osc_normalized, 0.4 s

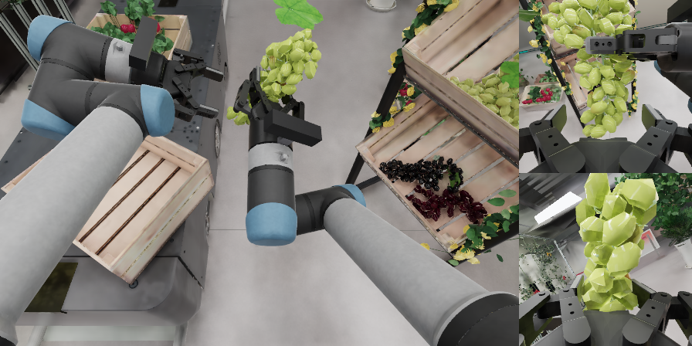R 597 -26 458, 98 -1 18, 9 -86 -50, 51. L 597 79 428, 3 -91 -42, -98 5 -17, 85. Camera 148 -9 800, 57 0 -82, 0 -100 0

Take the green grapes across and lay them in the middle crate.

[0.004, -0.019, -0.018, 0.000, 0.000, 0.000, 0.73, 0.000, 0.024, 0.012, 0.000, 0.000, 0.000, -0.99]
